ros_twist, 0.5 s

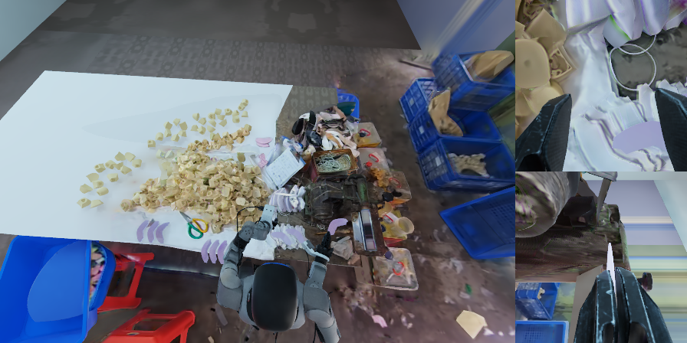R 242 -242 217, 94 -33 -1, 1 -1 100, 1. L 315 4 128, 56 -27 -78, -25 -96 14, 48. Camera 56 53 1109, 46 3 -89, 8 -100 0

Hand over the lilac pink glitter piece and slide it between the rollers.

right_twist: {linear: {x: -0.013, y: -0.083, z: -0.013}, angular: {x: -0.20, y: -0.02, z: -0.41}}
right_gripper: {position: 0.000}
left_twist: {linear: {x: 0.000, y: 0.000, z: 0.000}, angular: {x: 0.00, y: 0.00, z: 0.00}}
left_gripper: {position: 0.049}
